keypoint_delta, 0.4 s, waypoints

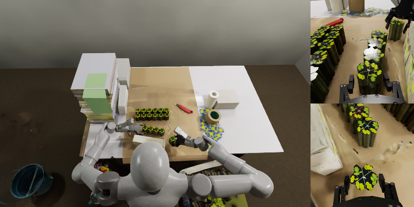R 145 1184 450, -61 70 37, 52 0 85, 59. L -83 1187 543, 94 31 12, 13 0 -99, 59. Camera 1229, 0 83 55, 100 0 0

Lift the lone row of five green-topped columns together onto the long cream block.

R496505501523500536479500466 L507504500494498541505498457
